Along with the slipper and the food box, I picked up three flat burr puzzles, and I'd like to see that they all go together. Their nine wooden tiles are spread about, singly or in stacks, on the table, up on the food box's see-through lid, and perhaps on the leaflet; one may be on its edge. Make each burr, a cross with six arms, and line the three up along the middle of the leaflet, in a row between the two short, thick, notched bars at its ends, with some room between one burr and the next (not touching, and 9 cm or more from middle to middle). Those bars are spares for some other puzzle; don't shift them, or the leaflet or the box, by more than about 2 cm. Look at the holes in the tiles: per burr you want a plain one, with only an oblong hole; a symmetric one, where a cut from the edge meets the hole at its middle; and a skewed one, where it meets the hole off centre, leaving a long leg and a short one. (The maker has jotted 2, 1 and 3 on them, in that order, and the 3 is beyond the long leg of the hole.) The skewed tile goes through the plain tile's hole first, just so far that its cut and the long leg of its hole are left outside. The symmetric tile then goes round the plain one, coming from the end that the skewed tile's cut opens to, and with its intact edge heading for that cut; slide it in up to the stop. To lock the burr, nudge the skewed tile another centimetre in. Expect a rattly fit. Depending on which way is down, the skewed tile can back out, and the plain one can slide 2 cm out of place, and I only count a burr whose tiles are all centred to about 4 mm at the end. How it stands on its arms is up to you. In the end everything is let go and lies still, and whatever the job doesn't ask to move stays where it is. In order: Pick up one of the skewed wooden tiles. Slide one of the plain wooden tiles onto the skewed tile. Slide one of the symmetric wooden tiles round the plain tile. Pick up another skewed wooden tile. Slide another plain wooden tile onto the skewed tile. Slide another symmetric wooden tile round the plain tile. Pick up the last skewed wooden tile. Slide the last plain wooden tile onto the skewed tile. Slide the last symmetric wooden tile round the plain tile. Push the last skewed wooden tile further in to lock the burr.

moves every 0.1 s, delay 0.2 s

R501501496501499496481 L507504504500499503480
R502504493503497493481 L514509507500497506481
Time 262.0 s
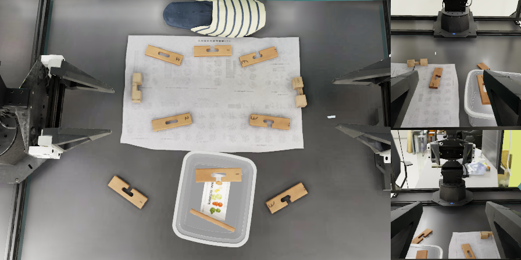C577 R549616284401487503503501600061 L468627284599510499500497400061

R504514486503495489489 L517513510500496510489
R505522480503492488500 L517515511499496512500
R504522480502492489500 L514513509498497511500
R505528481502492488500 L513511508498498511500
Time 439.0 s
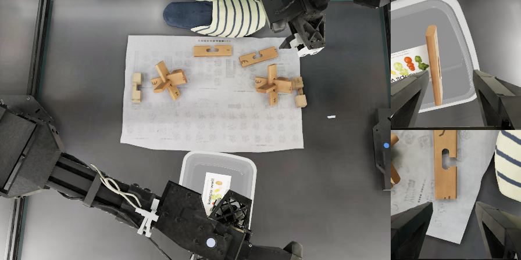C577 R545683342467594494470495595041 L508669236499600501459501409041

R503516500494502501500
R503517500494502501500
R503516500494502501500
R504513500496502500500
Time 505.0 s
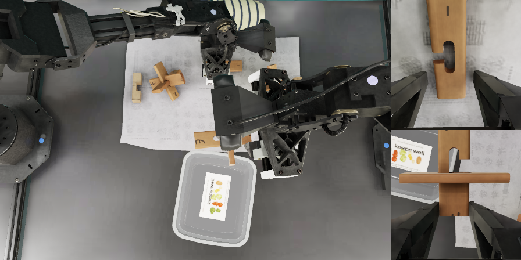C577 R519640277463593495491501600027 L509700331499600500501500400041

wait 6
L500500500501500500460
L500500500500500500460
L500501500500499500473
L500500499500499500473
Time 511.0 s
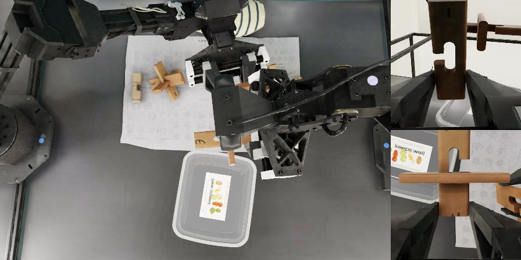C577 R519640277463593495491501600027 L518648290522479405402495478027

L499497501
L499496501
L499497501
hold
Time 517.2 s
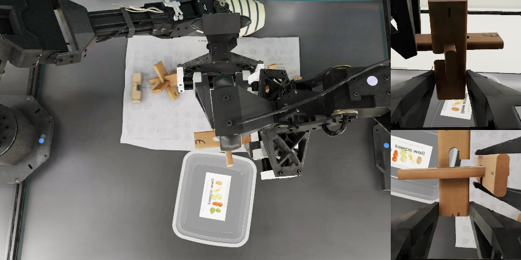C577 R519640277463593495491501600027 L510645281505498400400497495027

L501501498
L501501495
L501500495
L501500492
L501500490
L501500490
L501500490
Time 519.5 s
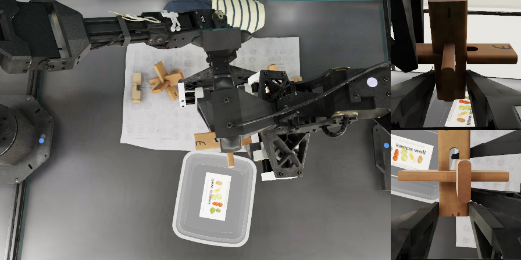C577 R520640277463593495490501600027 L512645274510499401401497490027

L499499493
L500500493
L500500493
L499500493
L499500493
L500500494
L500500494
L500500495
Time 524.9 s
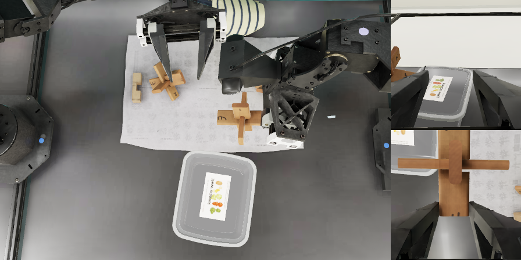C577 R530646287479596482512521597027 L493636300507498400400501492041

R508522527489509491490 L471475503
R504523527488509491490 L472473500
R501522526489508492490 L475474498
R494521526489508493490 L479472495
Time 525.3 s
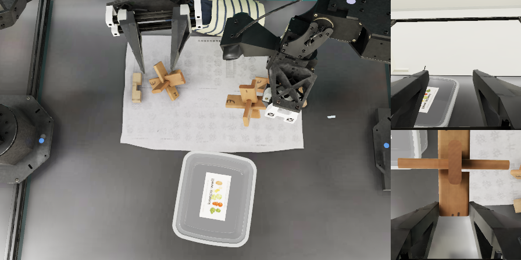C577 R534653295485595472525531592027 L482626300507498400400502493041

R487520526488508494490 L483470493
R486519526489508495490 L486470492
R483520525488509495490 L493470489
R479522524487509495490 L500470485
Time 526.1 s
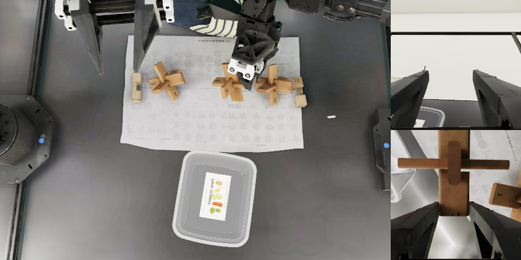C577 R526669311491586449548548573027 L474605290507498400400501493041

R488510510493506499490 L510503500
R490508508494505499490 L510503501
R494503506496503500490 L508503502
R496502505496502500490 L506503504
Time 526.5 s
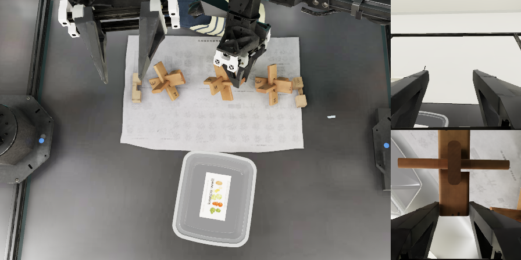C577 R521675314490581442555553564027 L476604287507499400400502492041

R497503505496503500490 L506503506
R497504505496503500490 L505503506
R497504505496503500490 L506504507
R497504505496503500490 L505503506
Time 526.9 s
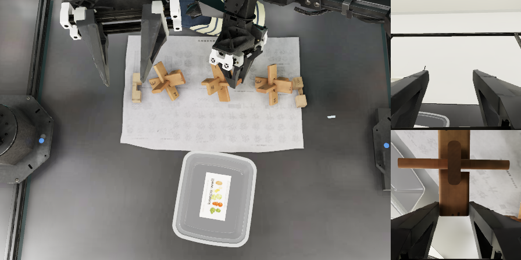C577 R520678314489578439558555560027 L477604287507499400400502493041

R498502505496503501490 L505503506
R498500504497502501490 L503503505
R499498504 L502502503
R499497504 L501501502
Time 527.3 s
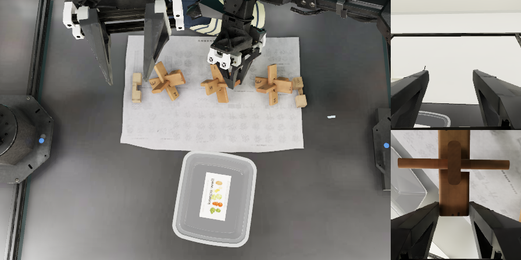C577 R519680314488576436560556557027 L478604287508498400400502492041

R499497503
R499496504
R499497503
R500498502
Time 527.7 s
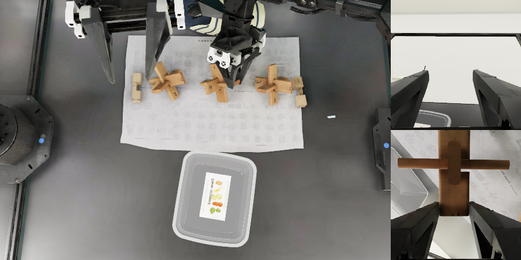C577 R519680315487576436560557556027 L478604288509498400400501491041

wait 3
R500502500
R500504500
R500506500
R501507500
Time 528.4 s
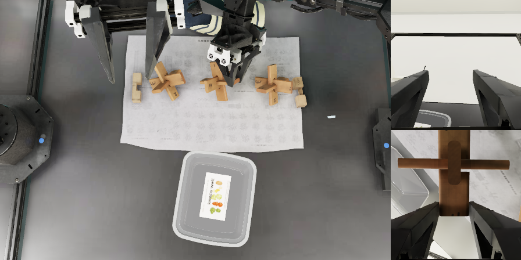C577 R519680315487575435560558555027 L478604288509498400400501491041

R501508500
R501508499
R502509499
R502509498
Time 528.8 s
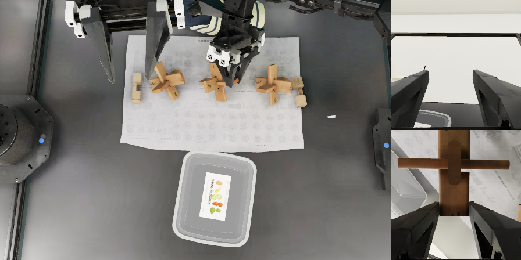C577 R519681316487575436560558555027 L478604288509498400400501491041

R503510499
R503510498
R503509498
R504509498
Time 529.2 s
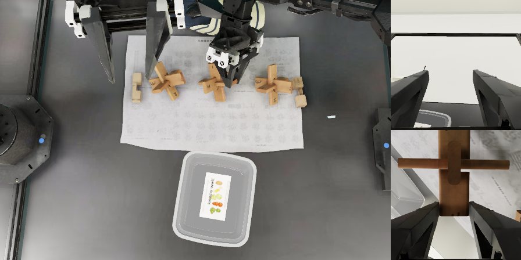C577 R518683316486576436560558556027 L478604288509498400400501491041

R504510497
R500500500500500500490
hold
hold
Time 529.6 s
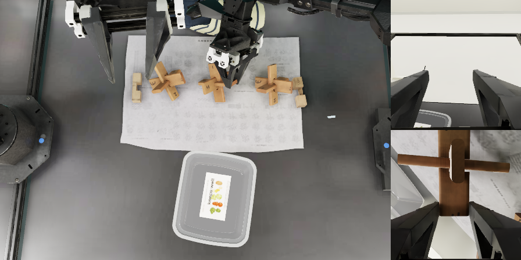C577 R518684316486575436559559555027 L478604288509498400400501491041

hold
R500501500500500500515 L500488500
R500501500500500500516 L500475500
R500501500500500500513 L499466500
L498463499
L497473498
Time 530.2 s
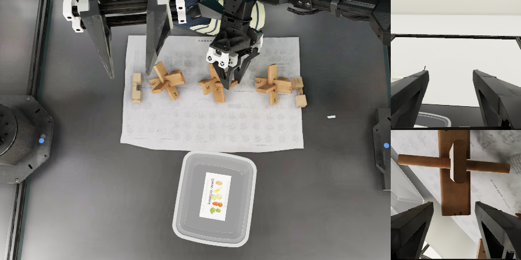C577 R518684316486575436559559555040 L479600288509498400400499491041

L496485498
R501496504 L496493497
R501492507 L496495497
R504485513 L497497498
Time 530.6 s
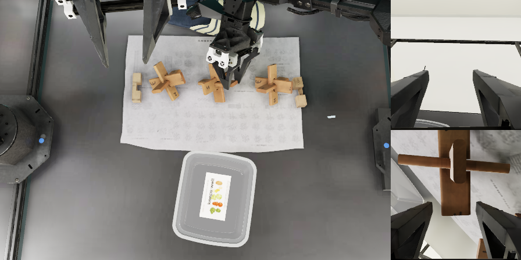C577 R518684316486575436559559556041 L479593289509498400400500491041

R505480518 L498498499
R505473523
R505468526
R504463515
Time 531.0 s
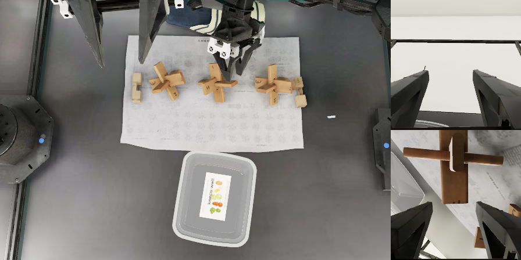C577 R519679320486575435559559556041 L478592288509498400400501491041

R504459502
R502468496
R499464488
R498461480
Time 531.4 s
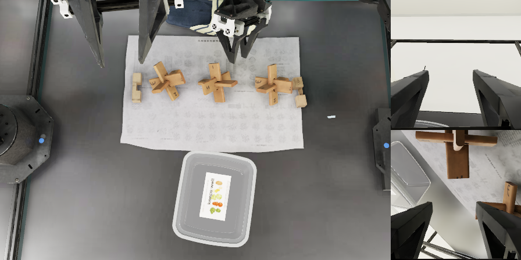C577 R521670325487575435561558554041 L478592288508498400400501491041

R497464479
R497468478
R499472481
R499473481
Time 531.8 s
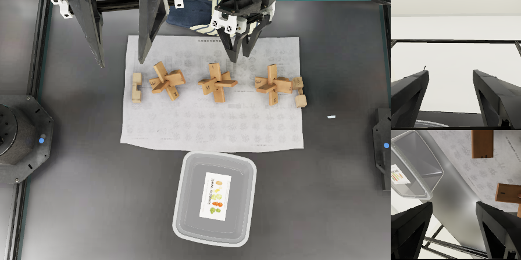C577 R520660321486575435561558554041 L478592288508498400400501491041

R499476483
R500481486
R500483487
R500485489
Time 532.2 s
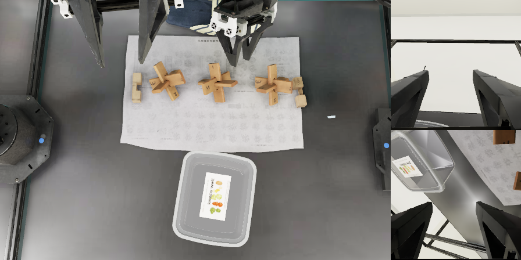C577 R520654316486575435560558555041 L478592288508498400400501491041

R500486489
R501486488
R501486489
R501486488
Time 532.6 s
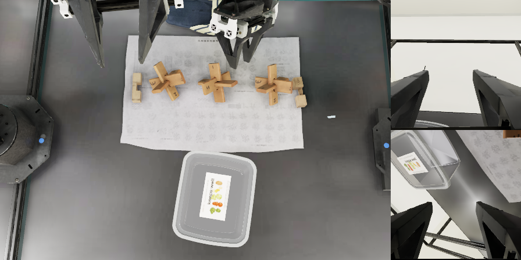C577 R519651314486575436560558555041 L478592288508498400400501491041

R501490490
R501491492
R501493494
R501493494
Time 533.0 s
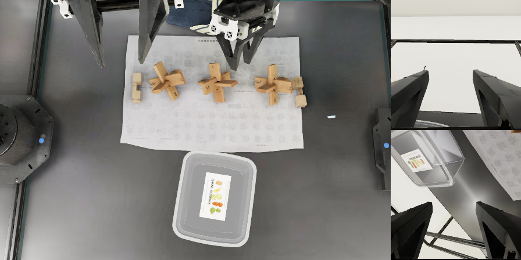C577 R519649313486575436560558555041 L478592288508498400400501491041

R501493494
R501494494
R501495495
R501498497
hold
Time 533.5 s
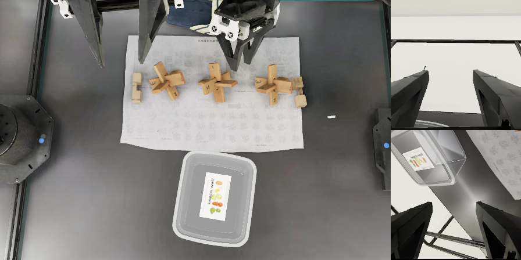C577 R519648312485575436559559555041 L478592288508498400400501491041

hold
hold
hold
hold
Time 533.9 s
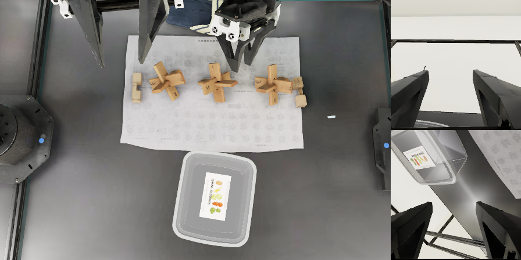C577 R519648311485575436559559555041 L478592288508498400400501491041

hold
hold
hold
hold
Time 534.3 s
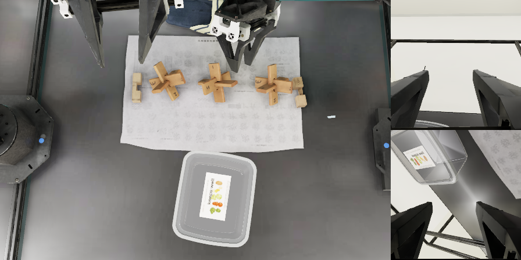C577 R519647311485575436559559555041 L478592288508498400400501491041

hold
hold
hold
hold
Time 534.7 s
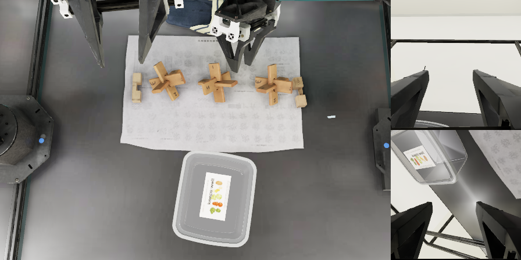C577 R519647311485575436559559555041 L478592288508498400400501491041

hold
hold
hold
hold
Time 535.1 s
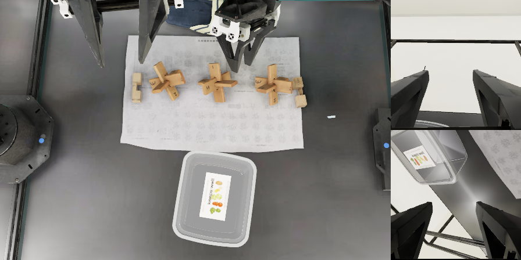C577 R519647311485575436559559555041 L478592288508498400400501491041

done
